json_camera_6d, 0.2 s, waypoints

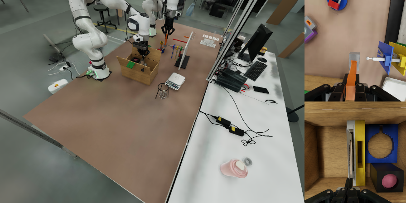R -85 -418 1157, -8 59 80, -92 -36 18, 2. L 139 -626 1177, -10 66 75, 95 29 -13, 15. Camera 868, 7 -59 -81
{"right": {"position": [-0.085, -0.418, 1.157], "rotation": [-0.395, 0.719, -0.571, -0.915, -0.360, 0.180], "gripper": 0.002}, "left": {"position": [0.139, -0.626, 1.177], "rotation": [0.302, -0.697, 0.650, 0.948, 0.290, -0.130], "gripper": 0.015}}

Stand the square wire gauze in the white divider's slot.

{"right": {"position": [-0.087, -0.408, 1.168], "rotation": [-0.395, 0.719, -0.572, -0.915, -0.361, 0.179], "gripper": 0.000}, "left": {"position": [0.139, -0.626, 1.177], "rotation": [0.302, -0.698, 0.649, 0.948, 0.290, -0.129], "gripper": 0.000}}
